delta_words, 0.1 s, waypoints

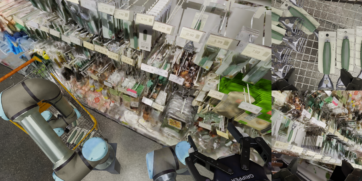R 169 317 105, -14 33 94, -95 23 -22, 88. L -609 1232 410, 0 100 1, 93 0 -38, 88. Camera 1822, 1 83 56, 100 -1 0

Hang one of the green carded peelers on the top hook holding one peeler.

R right 0 L right 10 down 42 near 8 tipaway 0
